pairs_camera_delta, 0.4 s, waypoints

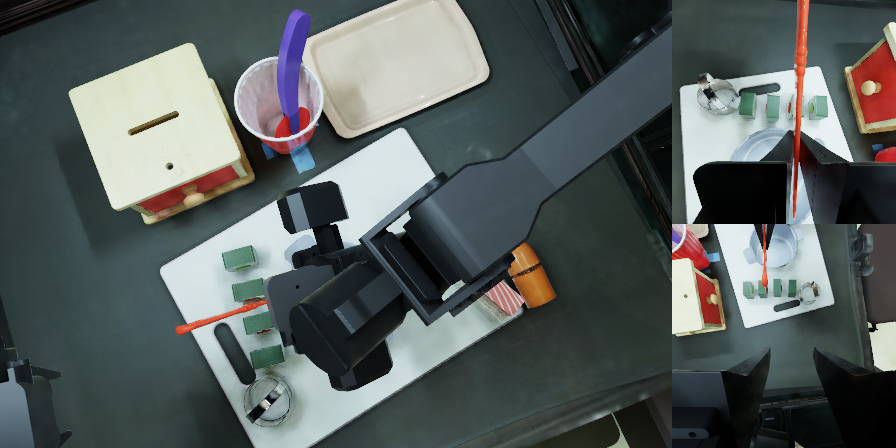R -218 140 426, 30 7 95, 26 95 -15, 41. L -39 69 578, -56 20 80, -29 -96 4, 2. Camera 704, 0 -16 -99

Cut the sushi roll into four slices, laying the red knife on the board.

R: position x=+0 y=+0 z=+0 grip=-1 | L: position x=+60 y=-76 z=+17 rotation rx=+17.9 ry=+17.7 rz=-5.4 grip=-2
